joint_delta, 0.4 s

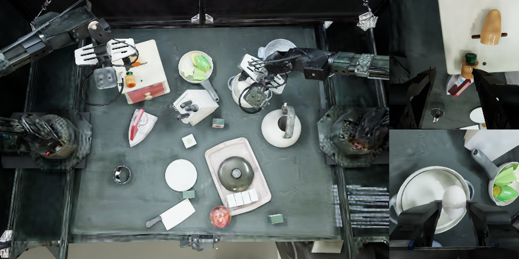R joints -30 -3 38 12 32 -100, 166 -133 76, 9 38 -92, 45 81 38, 36. L joints 40 -13 25 -4 81 117, 169 253 173, -9 0 -100, 21 -98 -2, 50. Camera -196 25 925, 24 1 -97, -1 -100 -1

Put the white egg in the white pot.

R496539528517447484497 L500500500500500500499
